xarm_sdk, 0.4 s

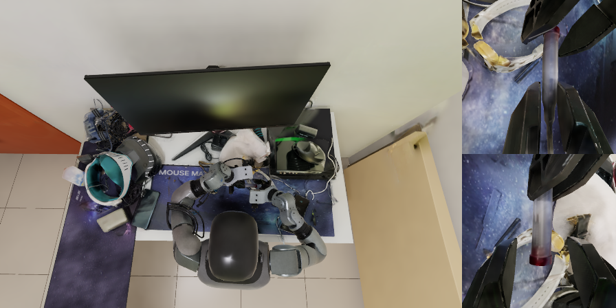R 254 -73 98, 43 58 -69, 85 -1 52, 39. L 251 -27 106, -12 -58 -80, -97 -10 22, 12. Camera 76 24 1013, 32 1 -95, 6 -100 1
right.set_servo_cartesian([253.9, -72.7, 98.5, 143.1, -29.9, 109.8])
right.set_gripper_position(409)
left.set_servo_cartesian([251.4, -27.4, 106.3, 165.0, -33.8, -75.9])
left.set_gripper_position(128)

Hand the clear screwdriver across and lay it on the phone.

right.set_servo_cartesian([243.0, -111.6, 118.5, 143.4, -29.9, 109.7])
right.set_gripper_position(414)
left.set_servo_cartesian([247.7, -16.9, 113.7, 165.5, -34.9, -75.1])
left.set_gripper_position(0)
